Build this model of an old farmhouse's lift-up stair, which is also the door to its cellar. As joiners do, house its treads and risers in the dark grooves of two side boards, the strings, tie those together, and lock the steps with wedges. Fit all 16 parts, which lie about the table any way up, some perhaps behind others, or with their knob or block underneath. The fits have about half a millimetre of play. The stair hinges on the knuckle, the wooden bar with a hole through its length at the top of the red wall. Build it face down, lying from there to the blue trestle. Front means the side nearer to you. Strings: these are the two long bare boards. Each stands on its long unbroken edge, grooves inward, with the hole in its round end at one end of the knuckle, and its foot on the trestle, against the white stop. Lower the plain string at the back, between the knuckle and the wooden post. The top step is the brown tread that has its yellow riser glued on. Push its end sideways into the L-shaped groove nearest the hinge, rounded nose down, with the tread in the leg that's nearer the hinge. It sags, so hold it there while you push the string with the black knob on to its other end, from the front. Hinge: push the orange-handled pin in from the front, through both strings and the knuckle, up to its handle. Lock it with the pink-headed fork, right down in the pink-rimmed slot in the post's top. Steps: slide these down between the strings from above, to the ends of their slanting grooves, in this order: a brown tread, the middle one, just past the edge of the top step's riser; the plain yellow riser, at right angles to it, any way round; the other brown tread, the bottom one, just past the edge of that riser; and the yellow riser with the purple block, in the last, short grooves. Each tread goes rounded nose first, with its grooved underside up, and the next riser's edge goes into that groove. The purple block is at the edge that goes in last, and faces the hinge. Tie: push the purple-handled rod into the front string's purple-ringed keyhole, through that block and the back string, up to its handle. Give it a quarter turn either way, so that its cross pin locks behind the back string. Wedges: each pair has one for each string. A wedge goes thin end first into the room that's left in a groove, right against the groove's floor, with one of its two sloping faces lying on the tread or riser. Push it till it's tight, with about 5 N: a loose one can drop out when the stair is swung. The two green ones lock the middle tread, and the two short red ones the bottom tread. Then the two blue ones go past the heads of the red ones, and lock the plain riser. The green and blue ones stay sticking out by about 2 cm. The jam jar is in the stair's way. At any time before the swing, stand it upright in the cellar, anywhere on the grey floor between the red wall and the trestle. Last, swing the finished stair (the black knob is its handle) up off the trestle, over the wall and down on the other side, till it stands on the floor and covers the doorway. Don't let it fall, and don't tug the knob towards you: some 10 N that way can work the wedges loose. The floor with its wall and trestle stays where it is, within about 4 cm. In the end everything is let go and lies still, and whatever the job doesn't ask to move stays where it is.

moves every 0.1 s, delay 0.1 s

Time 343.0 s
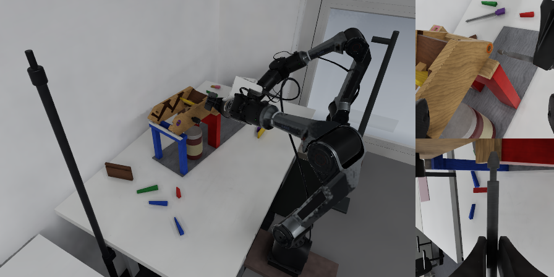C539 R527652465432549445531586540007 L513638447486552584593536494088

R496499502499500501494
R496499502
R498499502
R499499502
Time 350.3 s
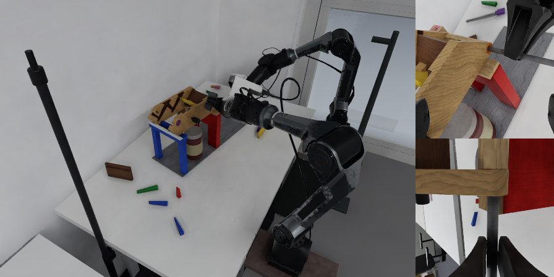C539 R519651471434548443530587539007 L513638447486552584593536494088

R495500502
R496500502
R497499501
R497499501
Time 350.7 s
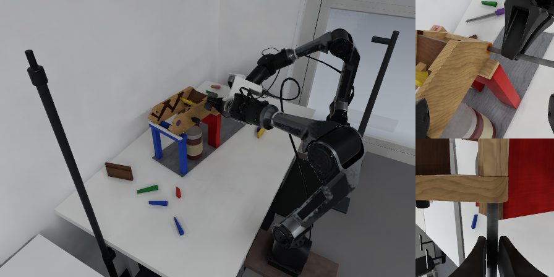C539 R518651472433548443530587539007 L513638447486552584593536494088

R497500501
R497500501
R494500504
R491500506
R489500508
R490500508
R492499506
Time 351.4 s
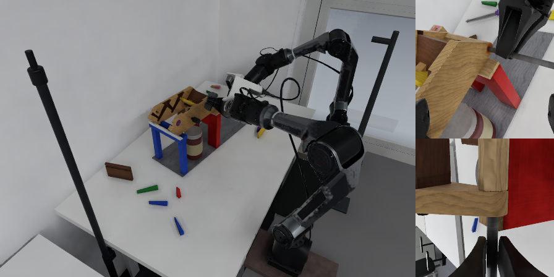C539 R515652474433548444530587539007 L513638447486552584593536494088

R493499506
R493500506
R493499505
R495499503
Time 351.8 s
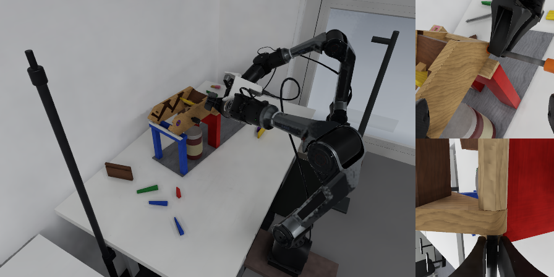C539 R513652475433548444530587539007 L513638447486552584593536494088

R498500502
hold
hold
R499500501501501501514
R499500501501501501507
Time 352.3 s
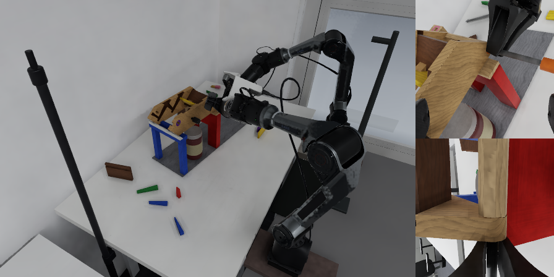C539 R513652476433548444530587539009 L513638447486552584593536494088

hold
hold
hold
hold
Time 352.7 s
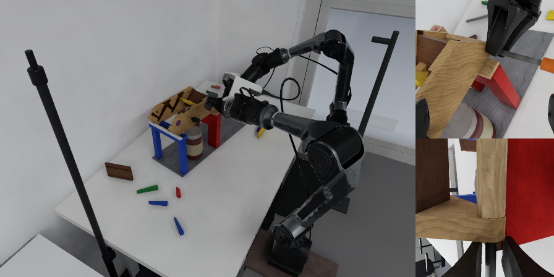C539 R513652476433549444530587539014 L513638447486552584593536494088

hold
R502497502
R505495503
R508493505
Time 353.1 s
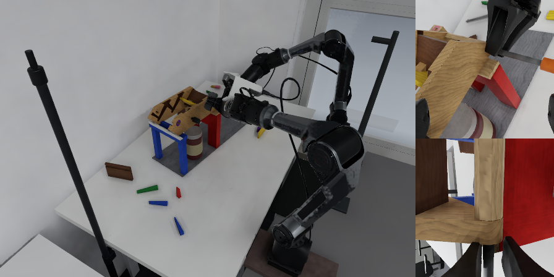C539 R513652476432549445530587539014 L513638447486552584593536494088

R509491507
R512490508
R513490507
R514491506
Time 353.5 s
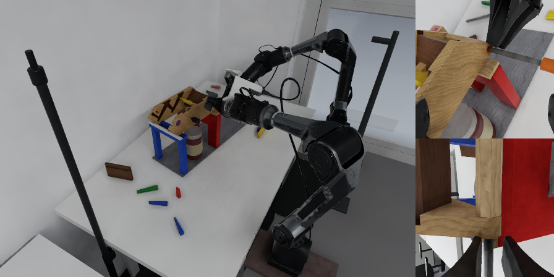C539 R514650479431548446530587539014 L513638447486552584593536494088

R510493503
R509494502
R509495502
R510494503
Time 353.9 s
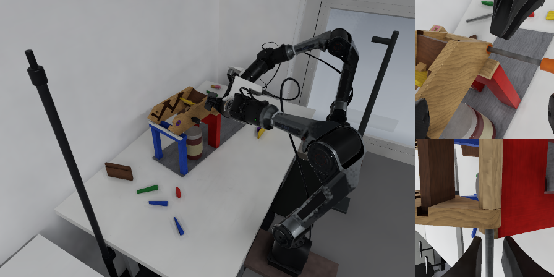C539 R517648481431548446530587539014 L513638447486552584593536494088

R510494504
R510494504
R508496502
R506498500
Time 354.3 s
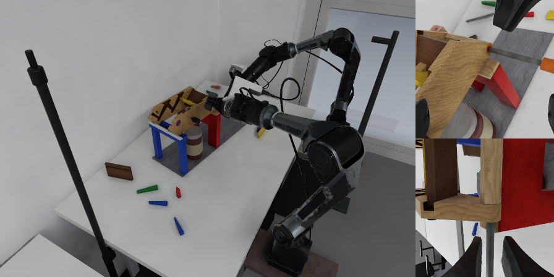C539 R519647482431548446529587539014 L513638447486552584593536494088

R504499499
R503499499
R503500500
R502499500
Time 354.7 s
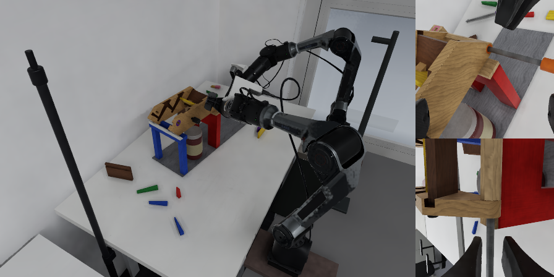C539 R519646482431548445530587539014 L513638447486552584593536494088

R502499500
R502499500
R502499500
hold
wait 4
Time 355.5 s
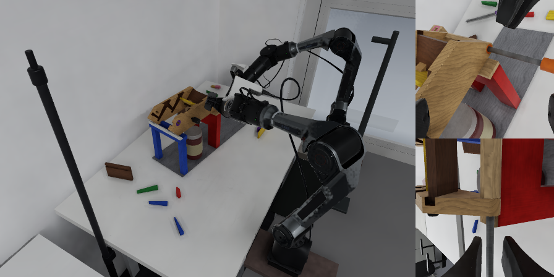C539 R520646482432548445530587539014 L513638447486552584593536494088

hold
hold
R501496501503499503540 L504504502501498496460
R502491502507498506540 L508507504501497491460
R503486503511496510540 L513512506501496485460
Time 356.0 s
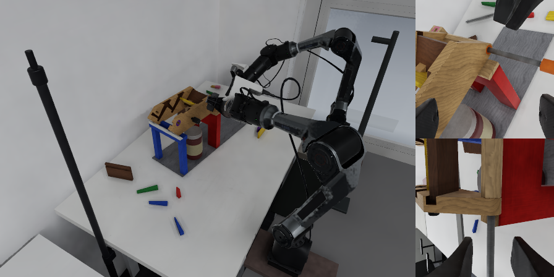C539 R520645482431548445528587541048 L514638447486552584594534495055

R504483504514496513540 L516517507500495480460
R504482505517495515528 L518521508500494477460
R504481506518496515511 L519524509499493476475
R503480508519496516500 L520526509498493475494
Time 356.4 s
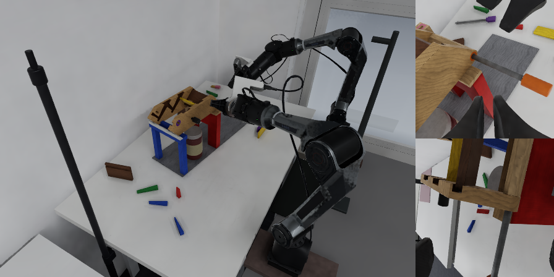C539 R523638482428545447511582556088 L520641450492552585599515501000

R503481509519497516500 L521526508497493475500
R504481509519498515500 L521526507497493475500
R504482509519498515500 L522526506496492475500
R503481510519499515500 L522526505496492475500
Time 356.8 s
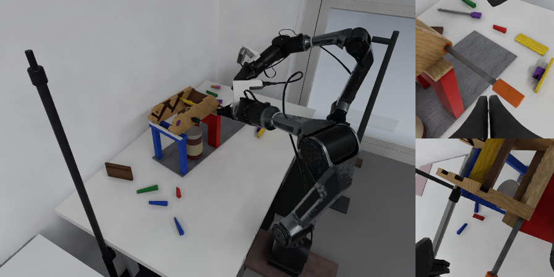C539 R525632483424543451496572569088 L527645453497554584599493508000

R503482510520499515500 L522527504495492475500
R503482510520499515500 L522526503495493476500
R502484510518500513500 L521524502495494479500
R500489510514501510500 L517520501496496484500
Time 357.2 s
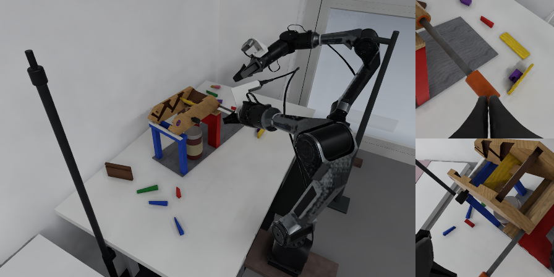C539 R529625484419539455479552583088 L535651455504556583593467518000

R499492510511502508500 L514518500496497487500
R498493510510503507500 L512516499496498489500
R498494510509503506500 L512516498496499490500
R497494510508503506500 L511515498496499491500
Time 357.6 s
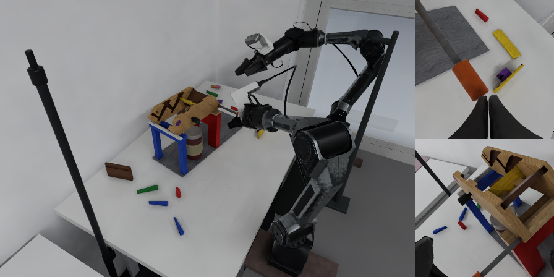C539 R531621483417536457473540587088 L538652456506557582588458523000

R496495510508503505500 L509513497496500494500
R496496511508503505500 L507512497496501496500
R496495511508503505500 L506511497497502497500
R495497511506504504500 L506511497497502498500
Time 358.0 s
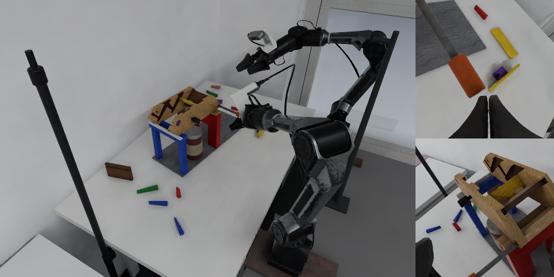C539 R532619484416535458469532590088 L539653456506557582586455525000

R494500510503504502500 L506511496497502498500
R493502511501505501500 L506511496497502498500
R493503511500505500500 L506510496497503498500
R492503511500505500500 L506510497497503498500
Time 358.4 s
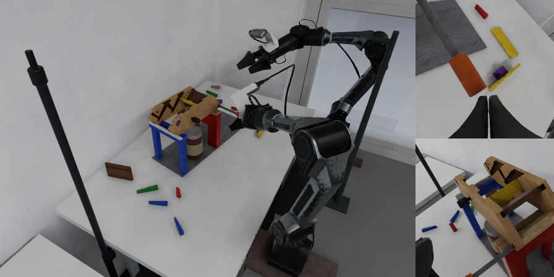C539 R533618484415535459468528591088 L539653456506557582585454525000

R492502510500505500500 L506510497497502498500
R492503510500504500500 L506509497497502498500
R492503510500504500500 L506509497497503498500
R492502510500504500500 L506509497497503499500
R492502510500504500500 L506509497497503499500
R492502509500504500500 L506509497497503499500
R492503509500504500500 L506509497497503499500
R492502509500504500500 L506509497497503499500
R492502509500504500500 L506509497497503498500
R492502509500504500500 L506509497497503498500
R492502509500504500500 L506509497497503499500
R492502509500504500500 L506509497497503498500
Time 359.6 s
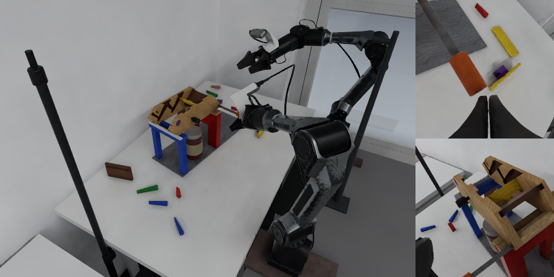C539 R533618484415535460468527591088 L539654456506557582585455525000

R493502508499504500500 L506509497497503498500
R494502506 L506509497497503499500
R495502504 L506508497498503499500
R496501502 L506508497498503498500
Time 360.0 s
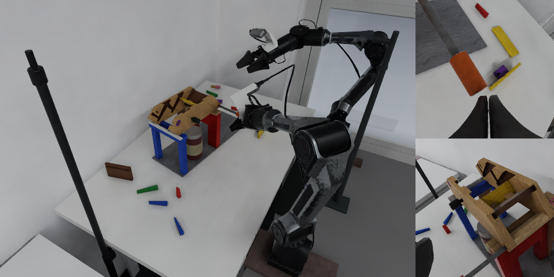C539 R532618486414535463471526592088 L539654456506558582585455525000

R497501501 L506508497497503498500
R497501501 L506509497497503499500
R497501501 L506509497497503499500
R497501501 L506508497497503499500
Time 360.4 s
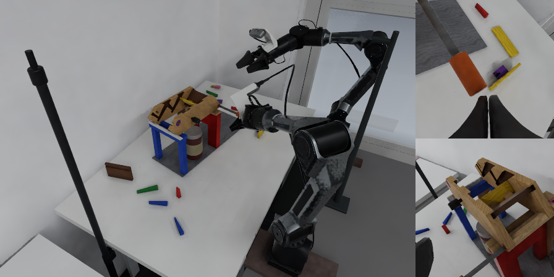C539 R531618486414535463471527592088 L539654456506557582585454525000

R497501501 L506508497497503499500
R497501501 L506508497498503498500
R498500501 L506508497498503498500
L506508497498503498500
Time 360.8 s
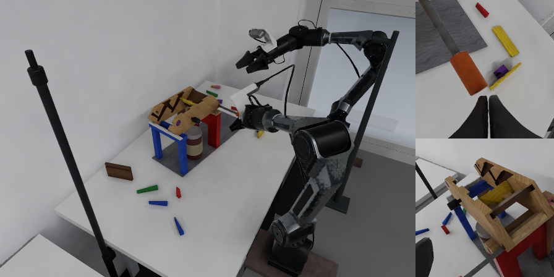C539 R531619486414535463471527592088 L539654456506558582585454526000

L506509497497503499500
L506509497497503499500
L506509496497503499500
L506509497497503499500
L506509497497503499500
L506509497497503499500
L506508497497503499500
L506508497498503499500
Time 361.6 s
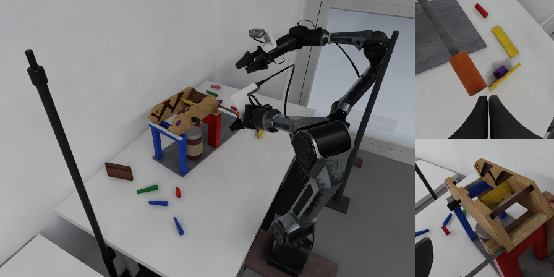C539 R531619486414535463472528592088 L539654456506558581585454526000

L505508497498503498500
L505507497498502498500
L506507497498502498500
L505507497498502499500
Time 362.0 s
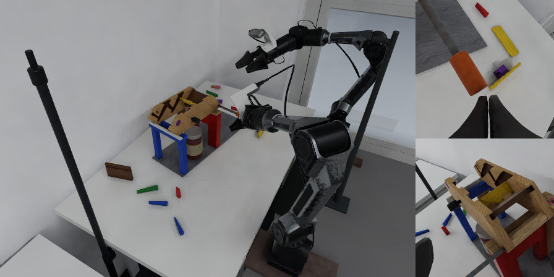C539 R531619486414535463472528592088 L539654456506558581585454526000

L505507497498502498500
L505507497498502498500
L505507497498502498500
L505507497498502498500
L505507497498502498500
L505506497498502499500
L503504498
L502502499
L502502499
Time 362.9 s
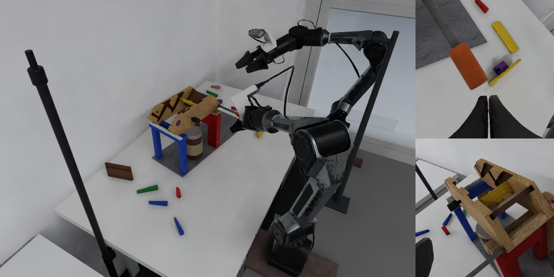C539 R531619486414535463472528592088 L540655455508559580585454526000

L501502499
L501502499
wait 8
L502499502501500498500
L505498504502500496500
L502498506502499496500
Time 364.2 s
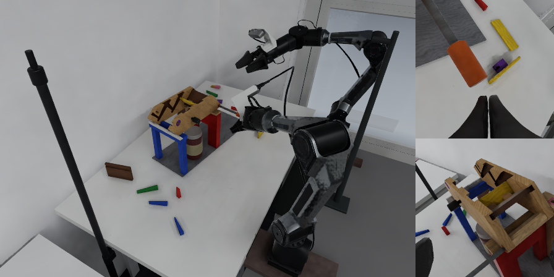C539 R531619486414535463472528592088 L540656455509559580585453525000

L498497507502499497500
L495497508
L493495508
L493492508
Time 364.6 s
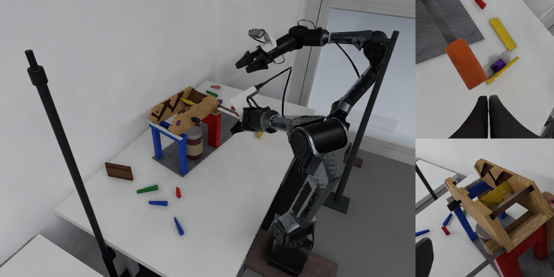C539 R531619486414535463472528592088 L540657457510559580584452525000

L493491508
L492491509
L493492508
L493491507
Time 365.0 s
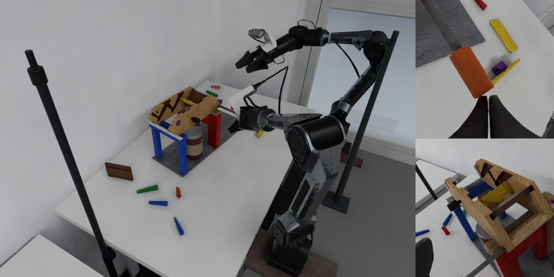C539 R531619486414535463472528592088 L539657458511559580584451525000

L495491505
L497490504
L497490504
L498490504
L498490504
L498490503
L498490503
L498490504
L498490504
L498490504
L498490503
L498490503
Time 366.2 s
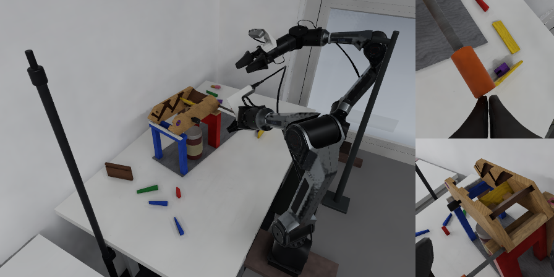C539 R531619486414535463472528592088 L538657459510559580584451525000

L498491503
L498492503
L498492502
L498493502
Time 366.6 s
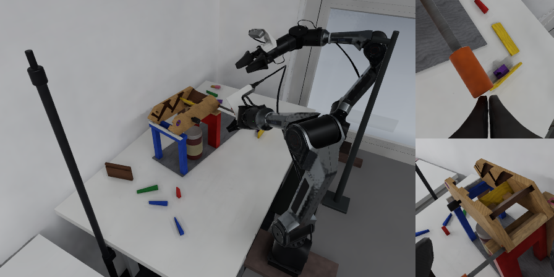C539 R531619486414535463472528592088 L538657459510559580584451525000

L498493502
L498493502
L499493502
L499493502
L499494502
L499494502
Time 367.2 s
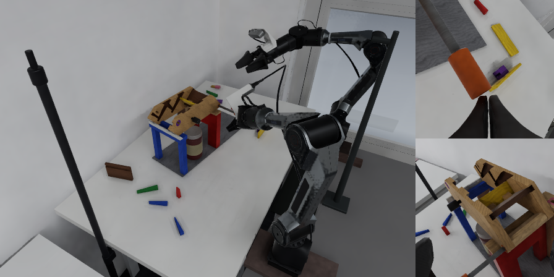C539 R531619486414535463472528592088 L537656459510558581584451525000

L499494501
L499495501
L499495501
L499495501
L499495501
L499495501
L499495501
L499495501
L499495501
L500496501
L500497500
hold
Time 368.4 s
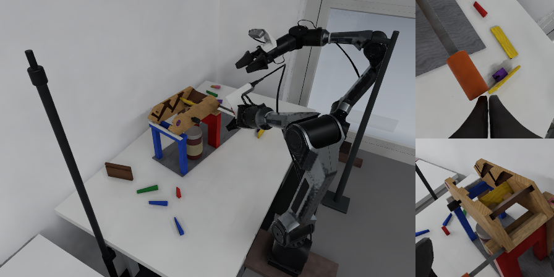C539 R531619486414535463472528592088 L537656459510558581584451524000

hold
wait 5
L497499503
L495500505
L493501506
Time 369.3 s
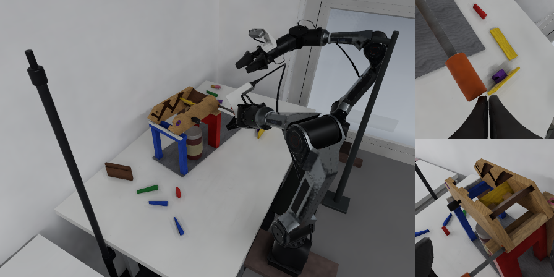C539 R531619486414535463472528592088 L537654460510557582584451524000

L492504506
L493505505
L493505506
L493505506
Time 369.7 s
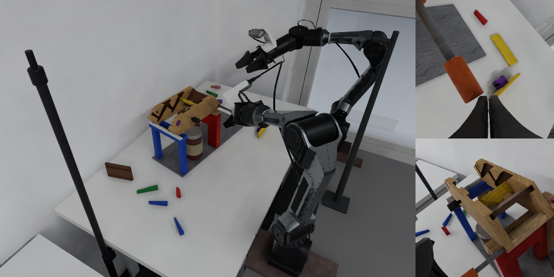C539 R531619486414535463472528592088 L534654462510556582583450524000

L494506505
L496506503
L498506501
L499506500
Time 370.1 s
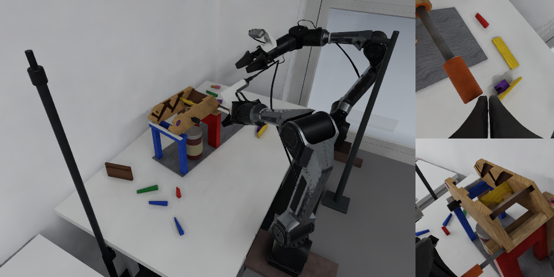C539 R531619486414535463472528592088 L533654463510556582583450524000

L499505500
L499505500
L499506500
L499506500
L499505501
L499505501
L499506500
L500506500
L500506500
L500506500
L500506500
L500506500
L500505500
L499504500
L499502500
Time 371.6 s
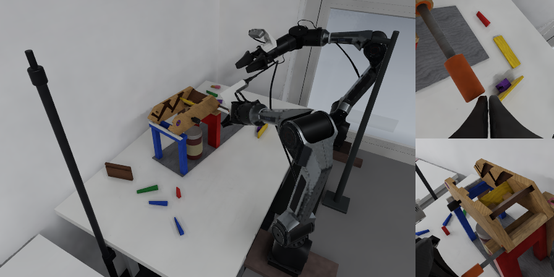C539 R531619486414535463472528592088 L533654463510557582583450524000

hold
L498501502
L495500504
L495500504
L494499504
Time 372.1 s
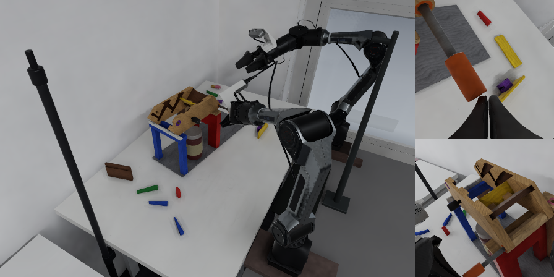C539 R531619486414535463472528592088 L532655464510557581583451524000

L493499505
L494499504
L496499503
L498499501
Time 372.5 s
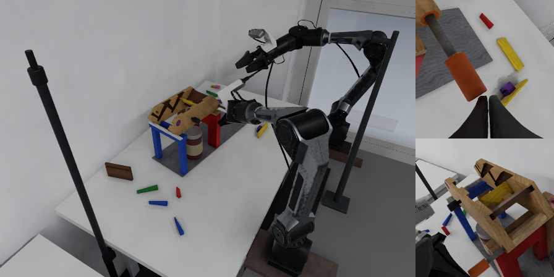C539 R531619486414535463472528592088 L530655465510557581584451524000

hold
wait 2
L497499502
L495499504
L495499504
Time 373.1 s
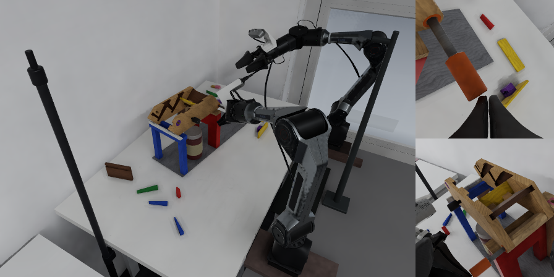C539 R531619486414535463472528592088 L529655466510557581584451524000

L494499504
L494500505
L494500504
L496500503
